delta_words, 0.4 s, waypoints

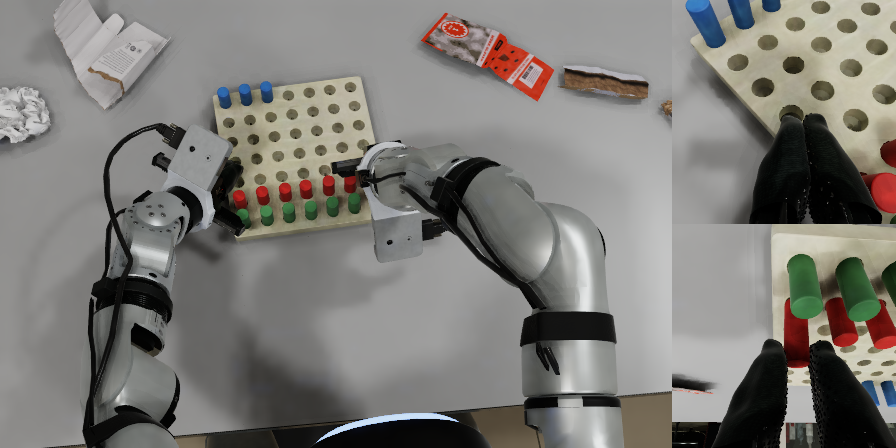R 44 909 388, -11 91 40, -98 -3 -20, 12. L -121 939 405, 41 60 69, 86 1 -52, 0. Camera 963, 0 94 34, 100 0 0

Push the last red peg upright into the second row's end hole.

R down 12 near 4 tipaway 6 close 12 L left 2 down 9 near 5 tipnear 2
